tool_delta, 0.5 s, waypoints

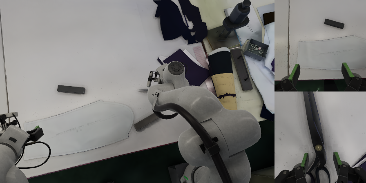R 163 1235 361, 0 100 0, 20 0 98, 58. L -421 877 97, -13 88 45, 97 2 23, 91. Camera 1267, 0 96 28, 100 0 0

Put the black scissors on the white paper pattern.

R498499519500500500487
